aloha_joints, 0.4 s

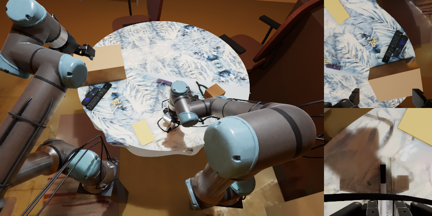R joints 110 -86 134 -139 -90 50, 319 -45 38, 0 0 -100, 50 87 0, 22. L joints 73 -125 111 -103 -82 -16, 376 366 425, 47 0 -88, -2 100 -1, 87. Camera -177 4 952, 54 2 -84, 8 -100 3
[1.272, -2.189, 1.943, -1.792, -1.433, -0.285, 1.00, 1.923, -1.498, 2.347, -2.422, -1.571, 0.874, 0.25]

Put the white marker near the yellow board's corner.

[1.272, -2.189, 1.943, -1.792, -1.433, -0.285, 1.00, 1.920, -1.485, 2.356, -2.444, -1.571, 0.864, 0.25]
